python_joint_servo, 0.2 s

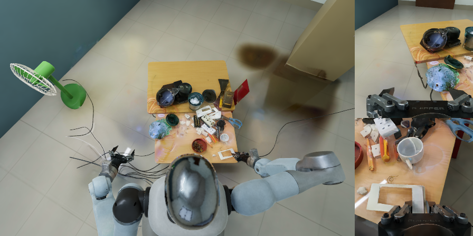R joints 34 16 -137 101 88 18 3, 299 -372 20, 46 30 -84, 33 -93 -15, 27. L joints 108 -79 -72 -135 -16 34 41, 301 335 244, 78 -20 -59, -25 -97 0, 104. Camera 4 32 1358, 40 -1 -92, -2 -100 0
right.servo_j([0.585, 0.282, -2.384, 1.767, 1.535, 0.311, 0.051])
right.gripper.move(0.027)
left.servo_j([1.884, -1.372, -1.255, -2.355, -0.277, 0.587, 0.708])
left.gripper.move(0.104)

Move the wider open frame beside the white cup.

right.servo_j([0.560, 0.297, -2.373, 1.754, 1.546, 0.325, 0.048])
right.gripper.move(0.041)
